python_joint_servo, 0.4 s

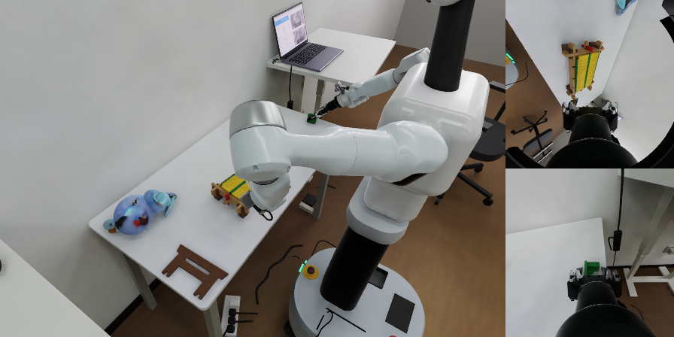R joints -21 23 -51 48 91 -4 -31, 535 -597 17, 70 20 -68, 7 -97 -22, 62. L joints -58 -41 139 -121 150 13 24, 419 93 209, 48 -72 -50, 75 4 66, 73. Camera -2 800 962, 41 -62 -67, -84 -55 0
right.servo_j([-0.360, 0.395, -0.886, 0.837, 1.588, -0.065, -0.540])
right.gripper.move(0.062)
left.servo_j([-1.005, -0.712, 2.422, -2.107, 2.625, 0.226, 0.421])
left.gripper.move(0.073)

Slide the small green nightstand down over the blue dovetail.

right.servo_j([-0.357, 0.391, -0.890, 0.846, 1.582, -0.067, -0.534])
right.gripper.move(0.000)
left.gripper.move(0.074)
